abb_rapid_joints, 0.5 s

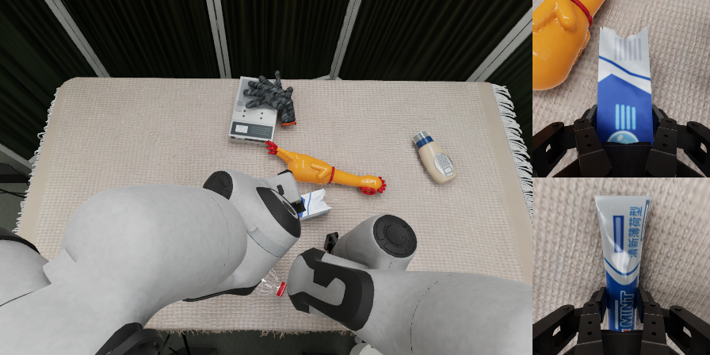R joints 18 7 -1 -164 32 169 12, 330 -168 26, -3 10 -99, -95 -32 0, 33. L joints -17 26 -20 -131 -79 173 70, 463 -63 39, 17 -43 -89, -94 -33 -1, 52. Camera 229 -6 844, 37 1 -93, 4 -100 1
T_ROB_R: MoveAbsJ [18.3,6.6,-0.9,-163.6,32.1,168.6,12.2], vmax, fine, tool0;
T_ROB_R: g_MoveTo 32.8;
T_ROB_L: MoveAbsJ [-17.1,26.2,-19.9,-130.8,-79.0,172.7,70.1], vmax, fine, tool0;
T_ROB_L: g_MoveTo 52.4;

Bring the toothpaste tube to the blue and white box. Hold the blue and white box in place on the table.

T_ROB_R: MoveAbsJ [19.6,4.0,-7.0,-158.8,16.6,162.1,29.2], vmax, fine, tool0;
T_ROB_R: g_MoveTo 32.5;
T_ROB_L: MoveAbsJ [-8.2,9.9,-13.3,-145.4,-63.0,154.3,77.4], vmax, fine, tool0;
T_ROB_L: g_MoveTo 12.4;
